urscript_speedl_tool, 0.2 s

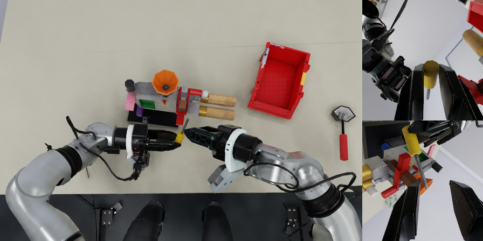R 26 611 141, -76 53 38, -64 -73 -24, 31. L -11 684 136, 100 0 -5, 5 50 87, 15. Camera 823, 0 97 26, 100 0 0

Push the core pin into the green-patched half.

speedl(in_tool([0.047, -0.029, 0.011, 0.11, 0.00, -0.53]), a=5) # right
rq_move(156) # right
speedl(in_tool([0.000, 0.000, 0.000, 0.00, 0.00, 0.00]), a=5) # left
rq_move(254) # left
